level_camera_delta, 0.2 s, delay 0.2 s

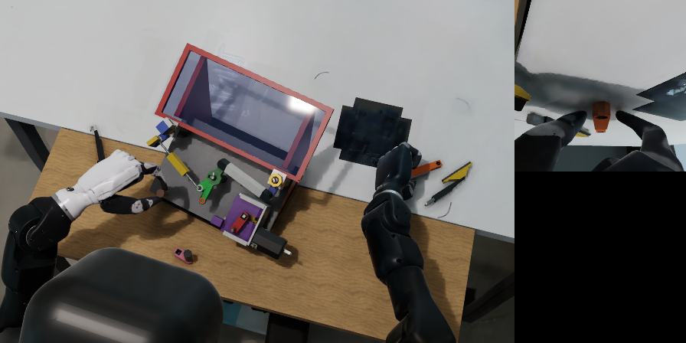R 305 1309 588, 65 72 26, -35 -2 93, 29, tips 2 89 168, 1 139 182, -12 97 120, -32 101 120, -51 103 119. L -161 1134 476, 76 64 -9, 45 -41 79, 12, tips -13 112 155, -13 153 160, 5 116 106, 20 117 104, 41 119 105. Camera 1315, 0 91 41, 100 0 0

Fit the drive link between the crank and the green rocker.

R500502500500501501487t500501500i500496499 L500500500500500500488t500500500i500500500m500500500
